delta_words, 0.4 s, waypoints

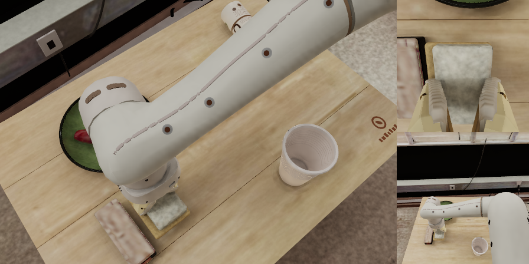R -72 632 189, 1 100 0, 78 0 62, 55. Camera 704, 1 89 46, 100 -1 0

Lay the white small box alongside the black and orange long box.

R left 3 down 36 near 4 ccw 1 close 41
